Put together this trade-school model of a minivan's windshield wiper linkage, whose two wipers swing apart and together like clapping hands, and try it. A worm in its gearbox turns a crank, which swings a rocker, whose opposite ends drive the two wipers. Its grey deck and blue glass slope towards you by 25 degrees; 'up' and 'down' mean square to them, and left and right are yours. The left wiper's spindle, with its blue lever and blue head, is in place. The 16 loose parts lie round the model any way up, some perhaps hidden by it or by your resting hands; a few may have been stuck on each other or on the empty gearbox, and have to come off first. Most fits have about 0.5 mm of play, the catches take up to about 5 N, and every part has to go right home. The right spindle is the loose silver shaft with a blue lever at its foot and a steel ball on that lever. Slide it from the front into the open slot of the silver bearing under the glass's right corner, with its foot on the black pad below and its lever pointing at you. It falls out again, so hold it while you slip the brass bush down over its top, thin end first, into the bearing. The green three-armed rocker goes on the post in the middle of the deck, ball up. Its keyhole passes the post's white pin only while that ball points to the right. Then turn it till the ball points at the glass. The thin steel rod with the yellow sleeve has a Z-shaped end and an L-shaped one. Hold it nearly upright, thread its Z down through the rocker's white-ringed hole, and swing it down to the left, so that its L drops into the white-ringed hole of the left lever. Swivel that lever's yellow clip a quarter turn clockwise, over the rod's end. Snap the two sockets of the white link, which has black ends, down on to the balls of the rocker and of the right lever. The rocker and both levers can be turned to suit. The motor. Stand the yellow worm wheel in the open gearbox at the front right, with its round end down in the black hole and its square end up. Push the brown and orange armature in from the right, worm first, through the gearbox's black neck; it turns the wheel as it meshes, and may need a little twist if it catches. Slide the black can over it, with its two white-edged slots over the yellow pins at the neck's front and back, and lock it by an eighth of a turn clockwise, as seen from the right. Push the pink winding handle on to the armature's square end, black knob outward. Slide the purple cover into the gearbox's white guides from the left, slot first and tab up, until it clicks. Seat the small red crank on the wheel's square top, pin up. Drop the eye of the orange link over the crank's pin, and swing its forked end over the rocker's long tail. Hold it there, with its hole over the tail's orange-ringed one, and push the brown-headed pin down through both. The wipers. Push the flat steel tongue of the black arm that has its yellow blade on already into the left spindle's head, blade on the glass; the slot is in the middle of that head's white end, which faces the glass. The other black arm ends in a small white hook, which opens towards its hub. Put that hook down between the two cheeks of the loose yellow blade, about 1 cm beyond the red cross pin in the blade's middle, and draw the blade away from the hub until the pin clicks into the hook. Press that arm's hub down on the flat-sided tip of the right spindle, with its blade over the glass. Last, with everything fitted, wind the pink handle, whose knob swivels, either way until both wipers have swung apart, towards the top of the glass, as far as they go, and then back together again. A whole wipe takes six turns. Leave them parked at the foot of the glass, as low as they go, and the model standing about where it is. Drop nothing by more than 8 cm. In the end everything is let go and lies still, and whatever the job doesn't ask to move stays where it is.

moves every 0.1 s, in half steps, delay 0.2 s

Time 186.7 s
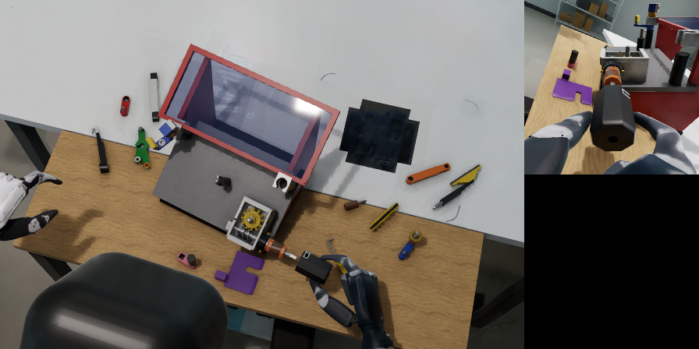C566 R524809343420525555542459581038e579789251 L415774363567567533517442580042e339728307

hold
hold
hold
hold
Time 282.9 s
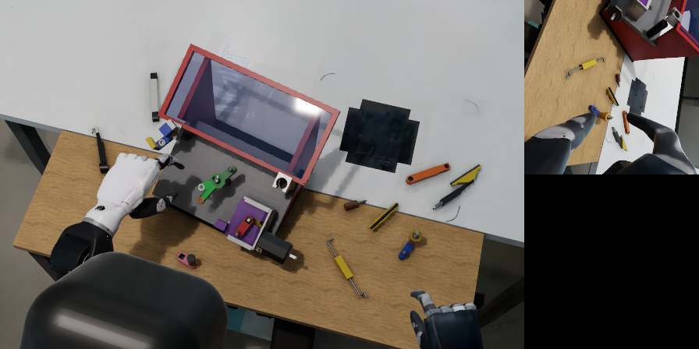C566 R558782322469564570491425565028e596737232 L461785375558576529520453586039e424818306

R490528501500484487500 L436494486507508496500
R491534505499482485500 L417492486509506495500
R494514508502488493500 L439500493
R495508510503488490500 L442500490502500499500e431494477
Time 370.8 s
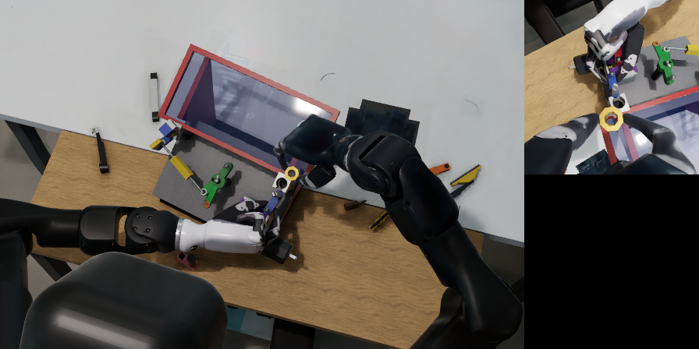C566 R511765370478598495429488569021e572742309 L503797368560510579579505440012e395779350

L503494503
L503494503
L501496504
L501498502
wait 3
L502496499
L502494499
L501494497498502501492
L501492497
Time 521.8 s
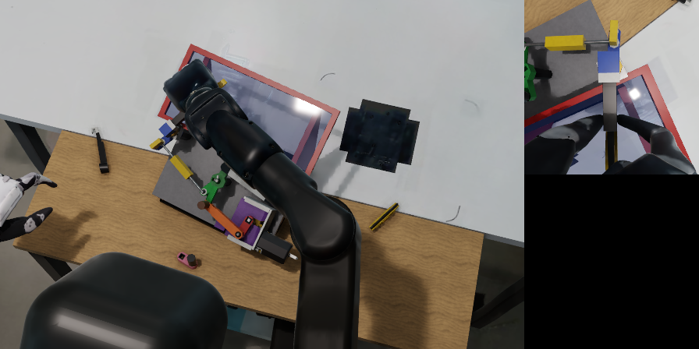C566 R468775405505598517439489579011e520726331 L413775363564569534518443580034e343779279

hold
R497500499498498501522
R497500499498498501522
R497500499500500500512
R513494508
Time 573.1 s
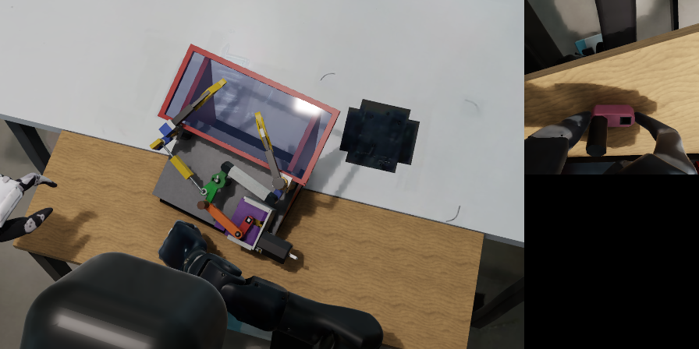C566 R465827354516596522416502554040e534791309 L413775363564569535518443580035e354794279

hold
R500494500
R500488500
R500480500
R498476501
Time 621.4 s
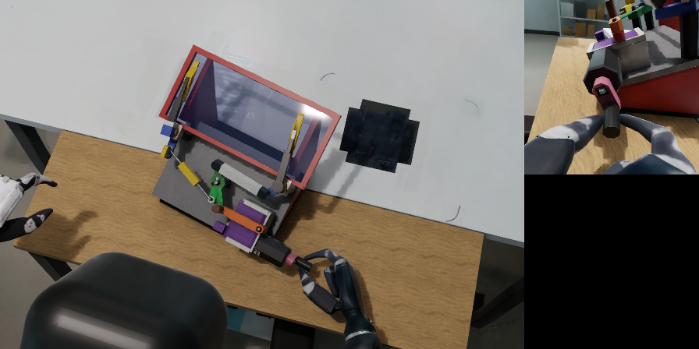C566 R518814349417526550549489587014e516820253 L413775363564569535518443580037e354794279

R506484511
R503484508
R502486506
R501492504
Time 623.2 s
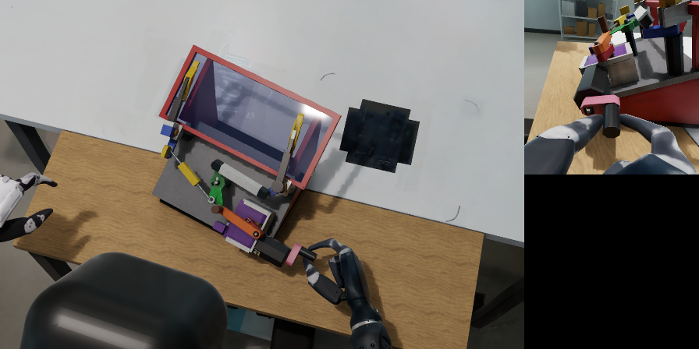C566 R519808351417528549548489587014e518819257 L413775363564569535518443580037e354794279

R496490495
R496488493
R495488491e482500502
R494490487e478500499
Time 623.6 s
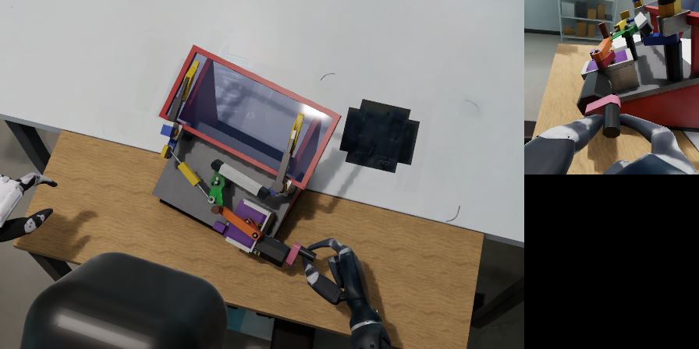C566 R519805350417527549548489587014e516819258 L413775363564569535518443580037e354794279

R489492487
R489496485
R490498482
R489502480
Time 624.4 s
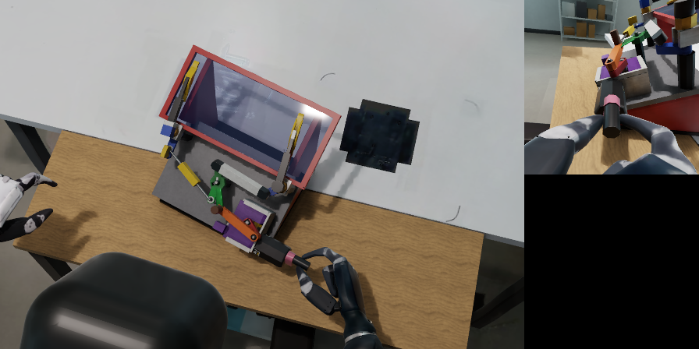C566 R516804345418527550548488587014e511819255 L413775363564569535518443580038e354794279

R490518484
R493518486
R494518487
R495518491
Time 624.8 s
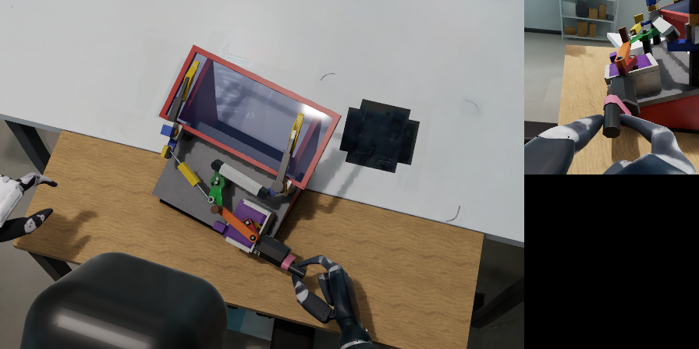C566 R514806342418528549548488587014e509819251 L413775363564569535518443580038e354794279

R496518493
R498516494
R498514494
R499514496e507500483
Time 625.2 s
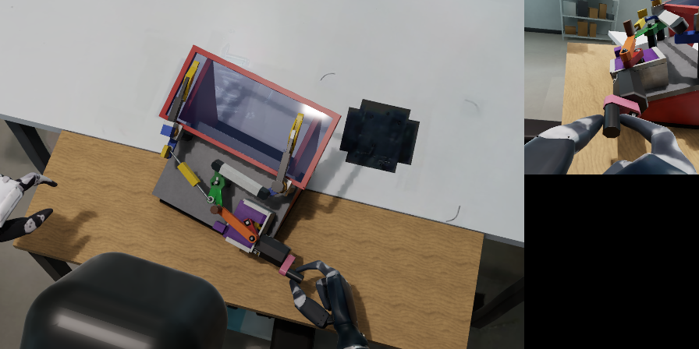C566 R513808341418528549548488587014e508819249 L413775363564569535518443580038e354794279

R499514496e509500482
R499518496
R501516497
R499514498
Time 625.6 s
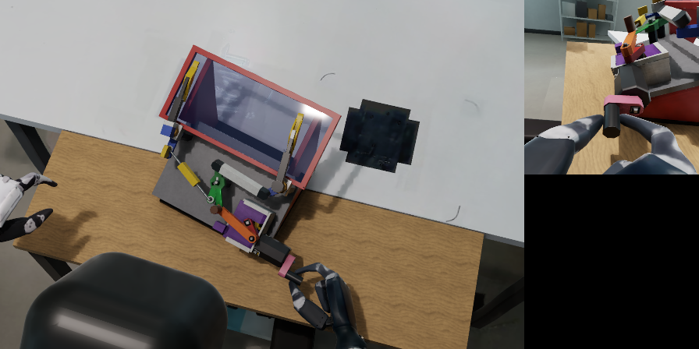C566 R513810340418527550549488587014e508819247 L413775363564569535518443580038e354794279

R500514500
R501514502
R503516501
R503514503e516502492
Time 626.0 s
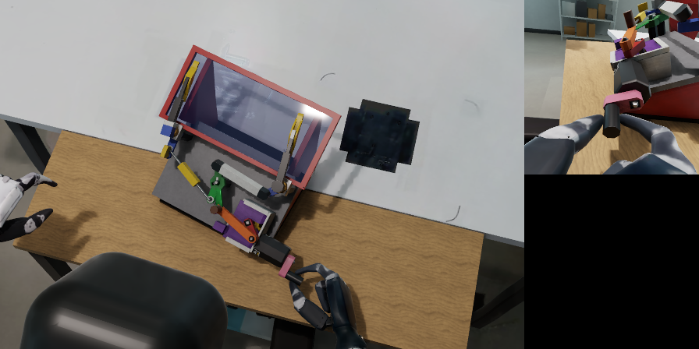C566 R514812341418527550549488586014e509819247 L413775363564569535518443580038e354794279

R504516505e521502493
R506514506
R508516510
R508514512
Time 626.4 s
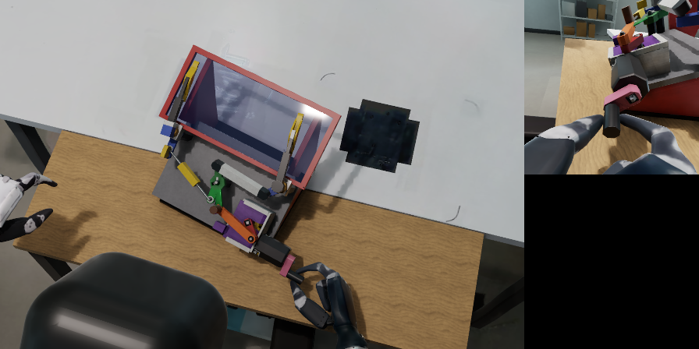C566 R514814342418526550549488587014e511819246 L413775363564569535518443580038e354794279

R508510512
R508508510
R508504510
R508504512
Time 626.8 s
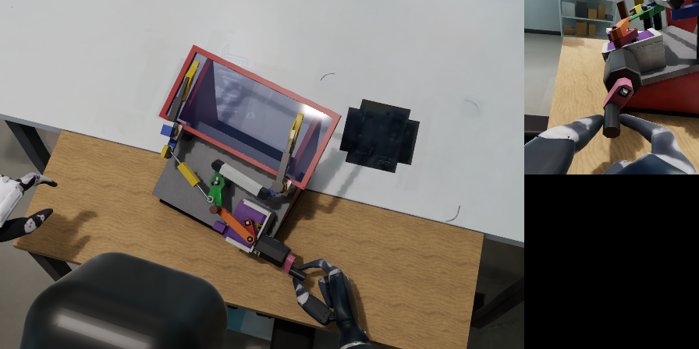C566 R515815344417526550548488587014e512820248 L413775363564569535518443580038e354794279

R508502512
R505502509
R503502503
Re509500495
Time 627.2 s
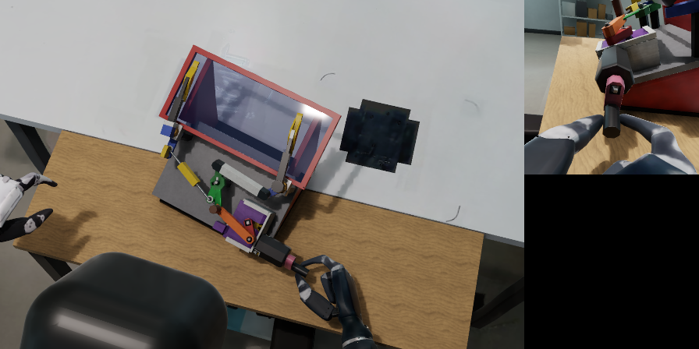C566 R516816346417527549548489587014e514820250 L413775363564569535518443580038e354794279

hold
hold
hold
hold
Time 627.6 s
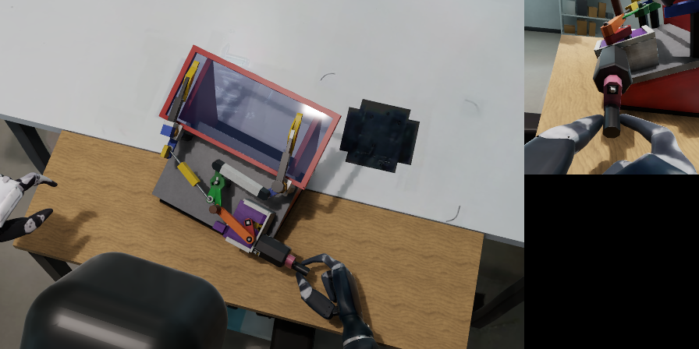C566 R517816346417527549548488587014e515820250 L413775363564569535518443580038e354794279

R504498507
R509494514
R510490516
R510486518
R507484514
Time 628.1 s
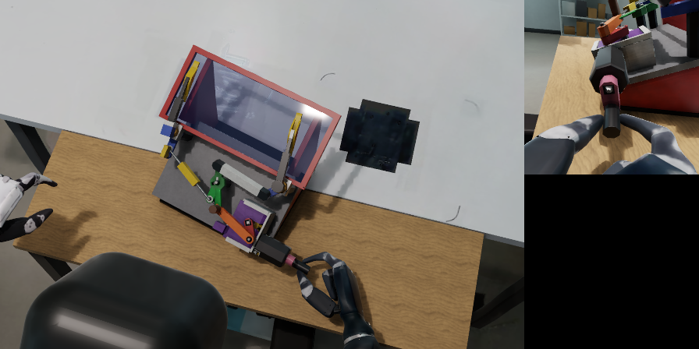C566 R517815347417527549548489587014e516820251 L413775363564569535518443580038e354794279

R506484513
R506484511
R505484509
R504484507
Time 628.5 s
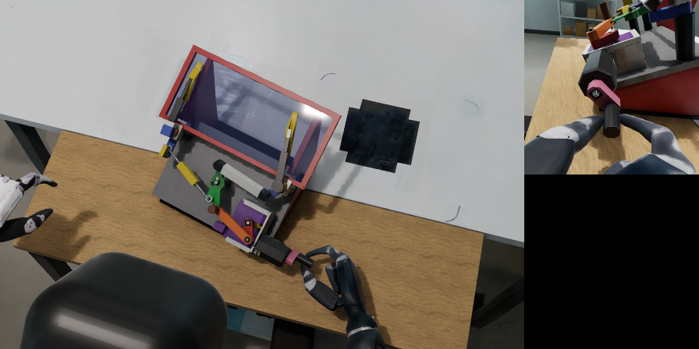C566 R519814350417527549548489587014e517819253 L413775363564569535518443580038e354794279

R503484508
R502484506e493498515
R501482504e490498514
R497482503
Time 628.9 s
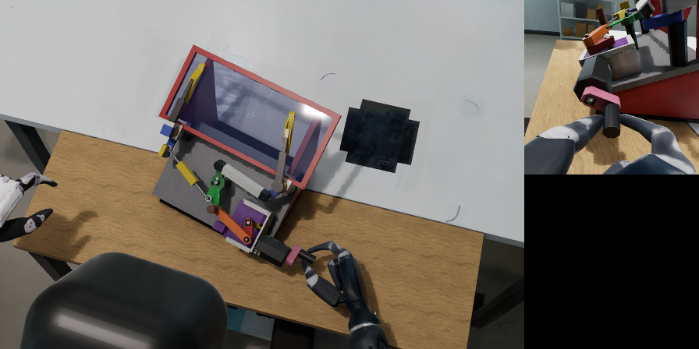C566 R519812351417527549548489587014e518819255 L413775363564569535518443580038e354794279

R497484503
R498486501
R500484500
R499486498
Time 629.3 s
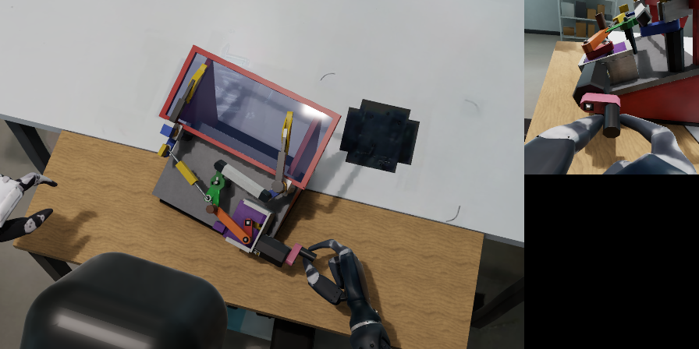C566 R519809351417527549548489587014e517819257 L413775363564569535518443580038e354794279

R497486499e484498510
R497486497e480498511
R492484496
R492486494
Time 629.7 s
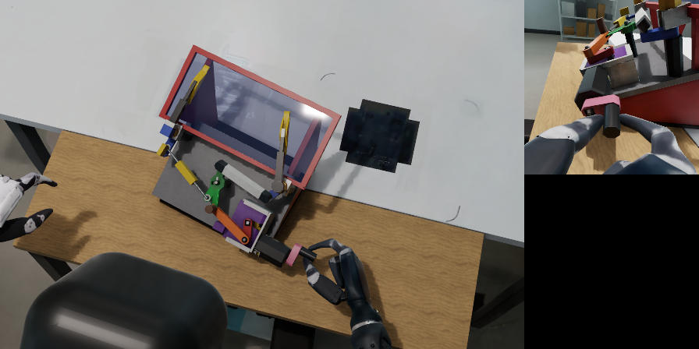C566 R519807350417528549548489587014e516819258 L413775363564569535518443580038e354794279

R494488494
R492490490
R491490486
R490492484
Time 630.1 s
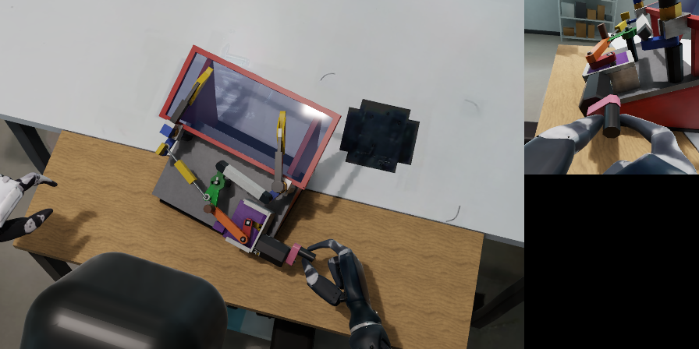C566 R519805349417527549548488587014e515819258 L413775363564569535518443580038e354794279

R488494483
R487498481
R487500481
R487506481
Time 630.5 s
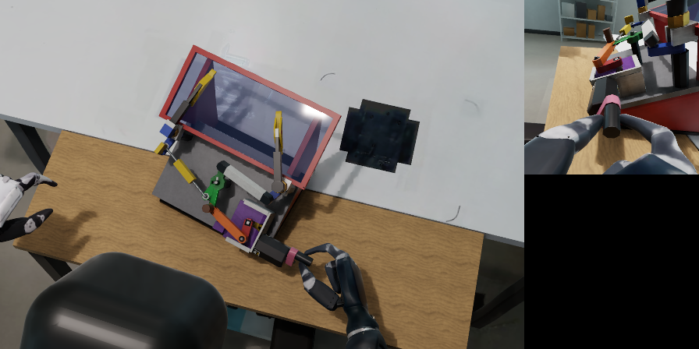C566 R517804347418527550548488587014e513819256 L413775363564569535518443580038e354794279

R487510481
R489512480
R490514482
R491516486
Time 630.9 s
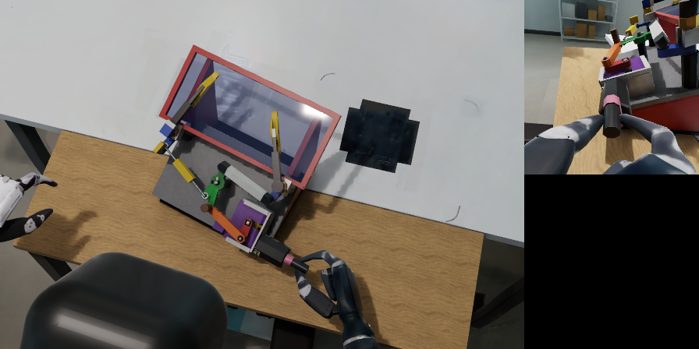C566 R515804344418527550548488587014e511819253 L413775363564569535518443580038e354794279

R494516487
R494516489
R495516491
R496514495
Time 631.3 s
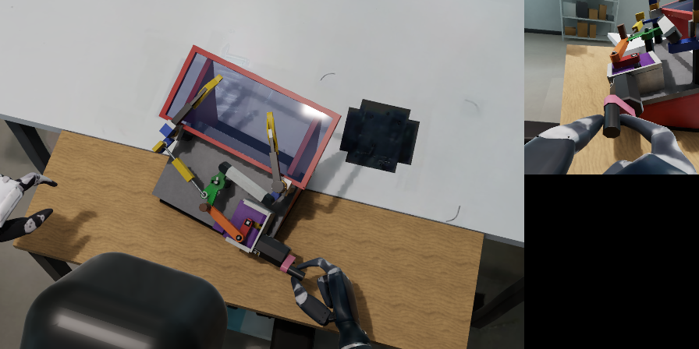C566 R514807341417527549548488587014e509819250 L413775363564569535518443580038e354794279

R496514495
R497514497
R499514496
R499512496
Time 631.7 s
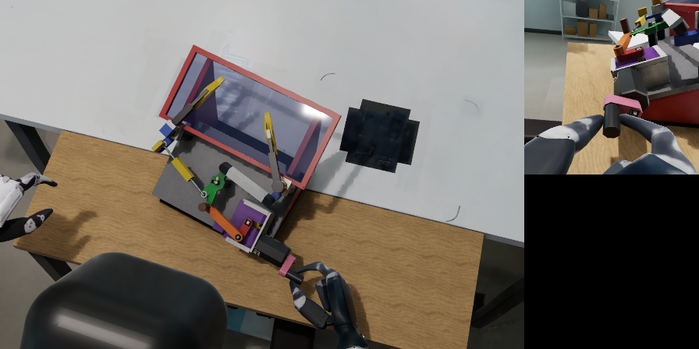C566 R513809340418527550548488587014e508819248 L413775363564569535518443580038e354794279

R499512498
R499514498
R500514500
R500514500e513500487
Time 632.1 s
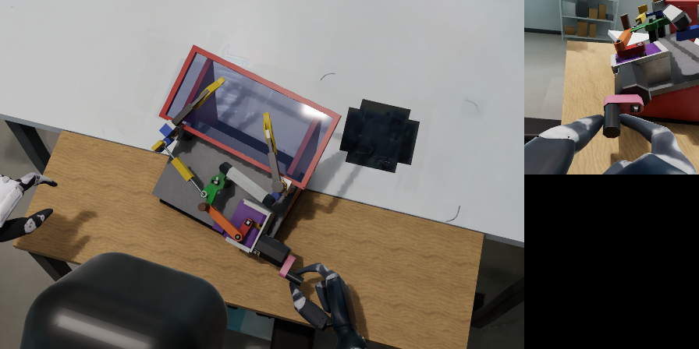C566 R513811340418527550548488587014e508819247 L413775363564569535518443580038e354794279

R500514500e517502488
R499510498
R501508497
R499506498
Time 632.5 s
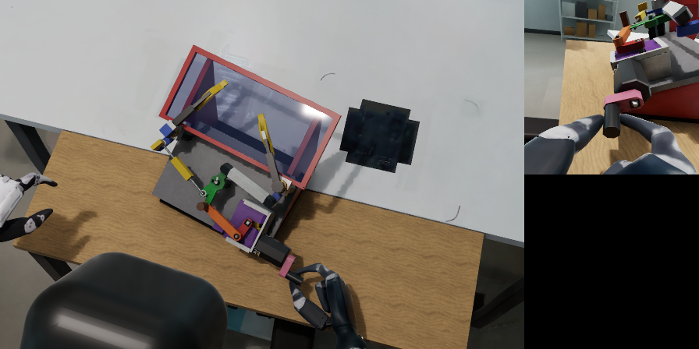C566 R514812341418527550549488586014e509819246 L413775363564569535518443580038e354794279

R499506498
R499506498
R499506498
R499504498
R499504498
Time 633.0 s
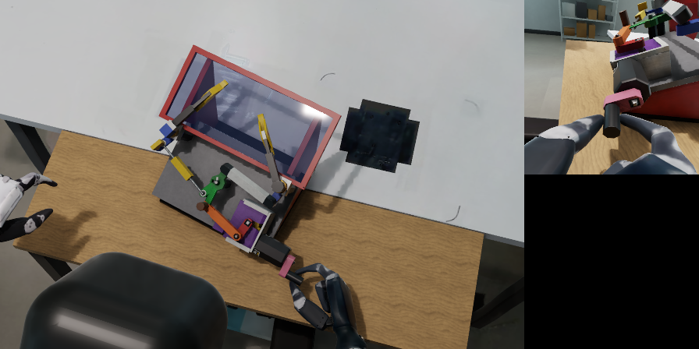C566 R514812341418526550549488587014e510819246 L413775363564569535518443580038e354794279

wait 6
R501506502
R501510504
R503512508
R505512509
R506510511
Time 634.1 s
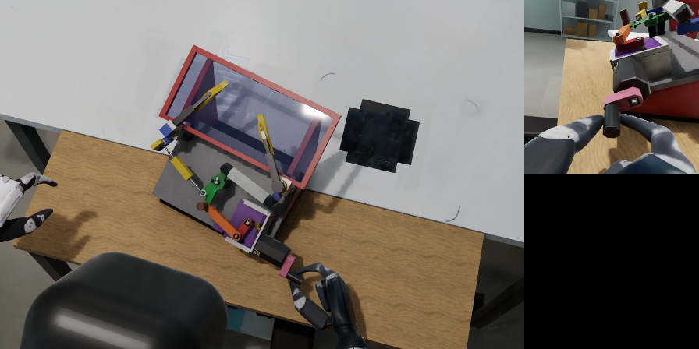C566 R514813341418526550548487587014e510819246 L413775363564569535518443580038e354794279

R507510514
R510508518
R511504520e522500509
R512500521e525500512
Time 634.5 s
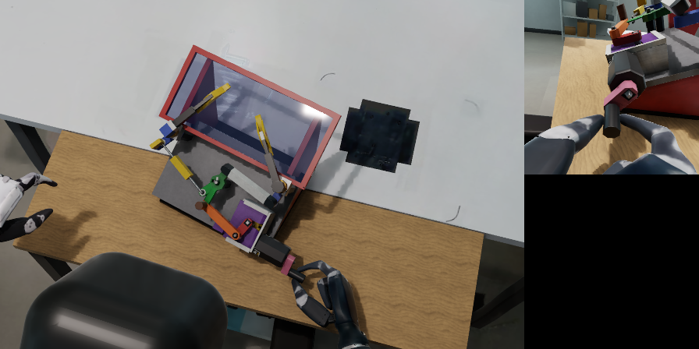C566 R515815343417526549548487587014e512820248 L413775363564569535518443580038e354794279

R513496521
R514492523
R512488523
R512484523
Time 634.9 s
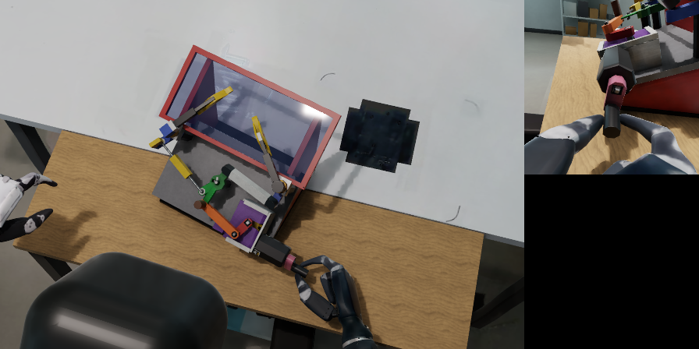C566 R516816346417527549547488587014e515820249 L413775363564569535518443580038e354794279

R512482521
R511478520
R510476518
R510474516
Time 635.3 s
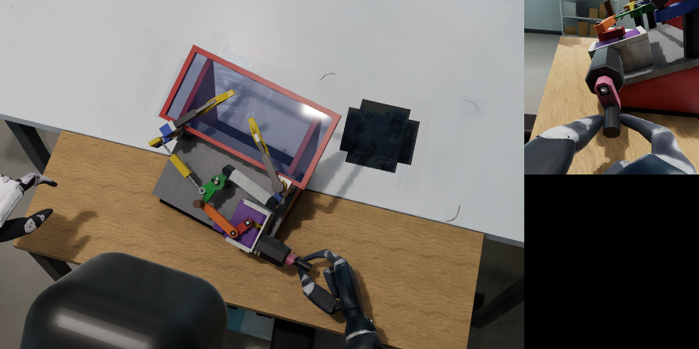C566 R518815348417527548547490587014e517820252 L413775363564569535518443580038e354794279

R509472514
R506472513
R506470511
R505472509
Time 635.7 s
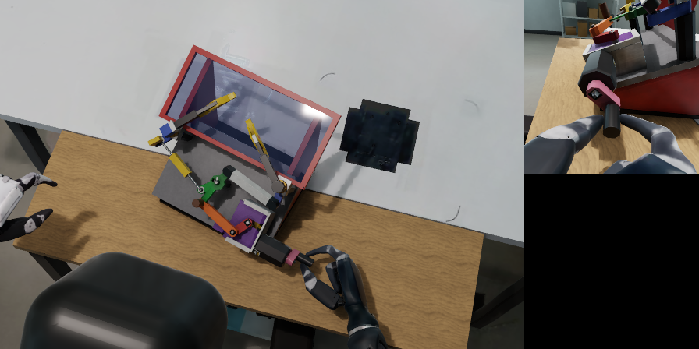C566 R519813350417527548548491587014e518819254 L413775363564569535518443580038e354794279

R505472509e487498519
R503472508e484498520
R496468508507502502490
R496470506507502502490
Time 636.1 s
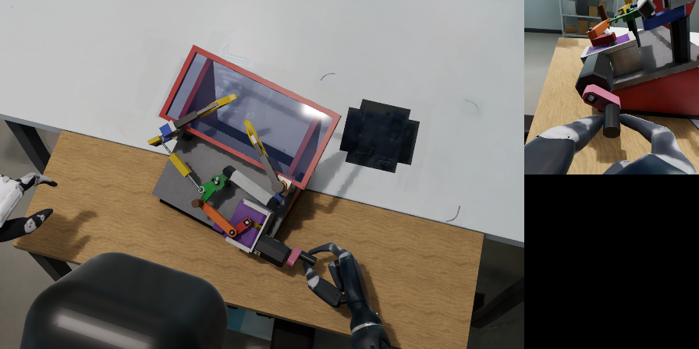C566 R520812350417529548547491588014e518819256 L413775363564569535518443580038e354794279

R497472503
R496472501
R494470500
R493470498
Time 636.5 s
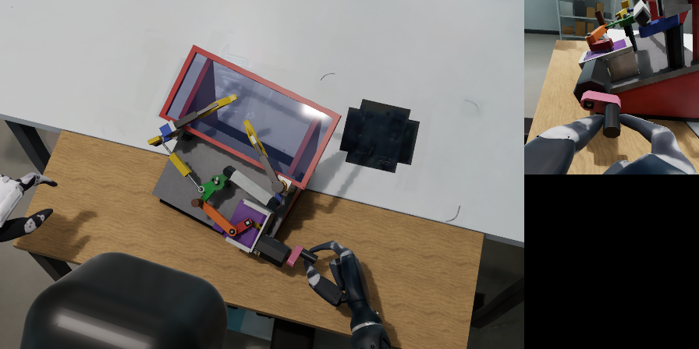C566 R520810350418528549549492587014e517819257 L413775363564569535518443580038e354794279

R492468496506498500490e481498513
R489468493506498500490e479498513
R484468491507496502490
R485472488507498502490
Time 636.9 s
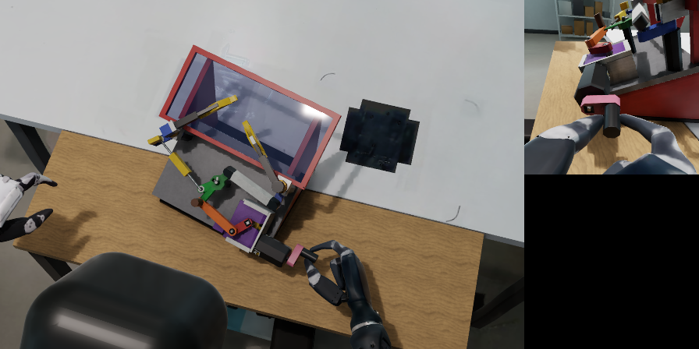C566 R520808350418529550550491586014e516819258 L413775363564569535518443580038e354794279

R487482487
R484486484
R483490482
R485494482
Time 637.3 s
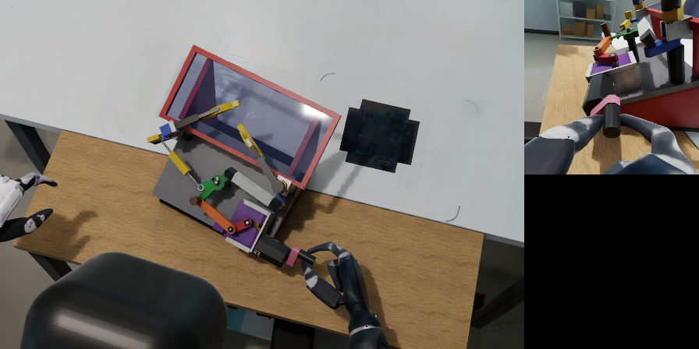C566 R518804348418527550549488587014e513819257 L413775363564569535518443580038e354794279

R486498484
R490500489
R490502491
R490504489
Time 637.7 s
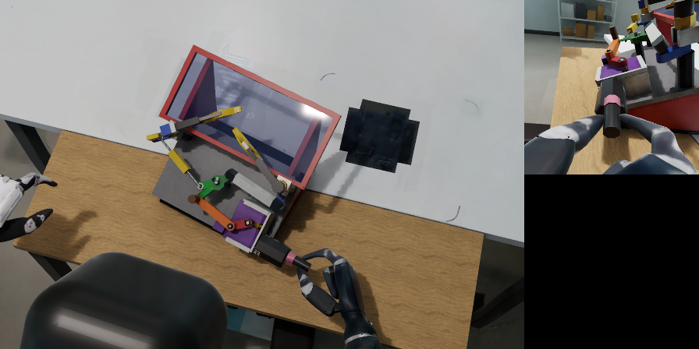C566 R516804344418527550549488586014e511819254 L413775363564569535518443580038e354794279

R490506489
R492508490
R493508492
R494506496
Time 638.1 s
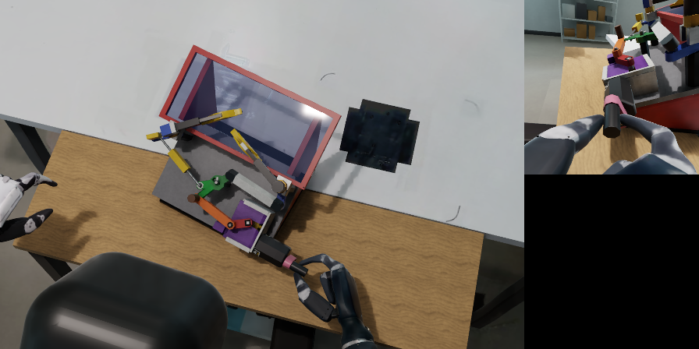C566 R515805342417527550548488587014e510819252 L413775363564569535518443580038e354794279

hold
R499496503
R499492504
R499490504
